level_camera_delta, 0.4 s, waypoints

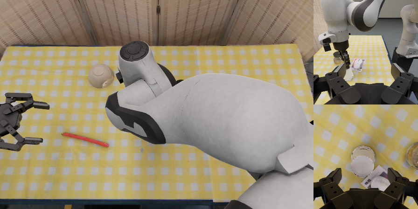R -52 737 316, 1 100 0, 86 0 51, 85. L -297 534 181, 94 34 1, 1 -1 -100, 84. Camera 851, 0 92 40, 100 0 0

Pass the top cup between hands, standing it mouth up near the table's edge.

R496506500500501500474 L500499499500500500501
